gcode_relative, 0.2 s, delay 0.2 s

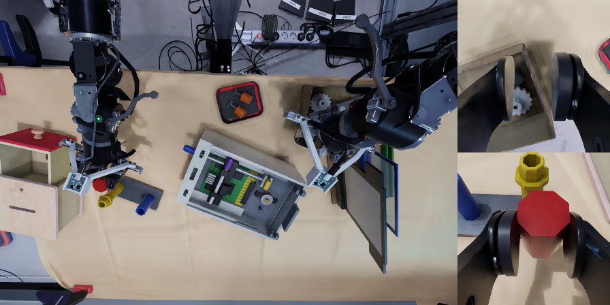R 375 -285 96, 85 -35 -40, -38 -93 0, 31. L 266 151 114, 41 -17 -89, -35 -94 2, 26. Camera 148 1 553, 32 -1 -95, -1 100 -2

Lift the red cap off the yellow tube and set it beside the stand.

T1 G91 G1 X-0.3 Y-0.5 Z-9.8 A0.0 B0.0 C0.0 S0.0
T2 G91 G1 X33.5 Y-19.4 Z6.1 A2.4 B4.3 C-0.7 S26.3
